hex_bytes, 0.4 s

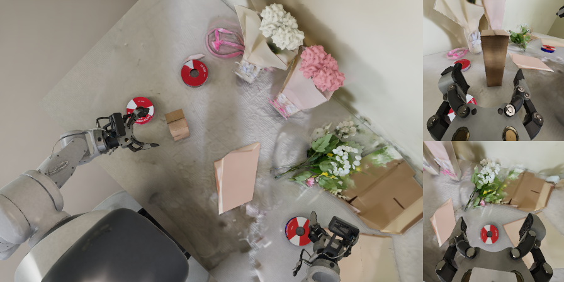R 343 1165 -75, 35 58 74, 90 2 -44, 121. L -177 1236 204, 96 3 27, 27 1 -96, 101. Camera 1368, 0 99 13, 100 0 0

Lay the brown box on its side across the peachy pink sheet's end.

8008008008008008000007988427E08608567F92C4
